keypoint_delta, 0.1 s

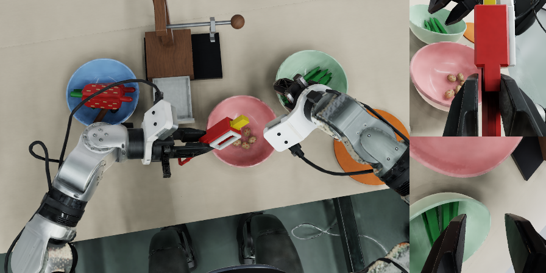R 142 721 217, -30 83 47, -63 -54 55, 35. L 4 698 123, 97 25 7, 15 -36 -92, 15. Camera 816, 0 98 19, 100 0 0

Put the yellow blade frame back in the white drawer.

R465491459435473518437443496 L485503501483547537480540505
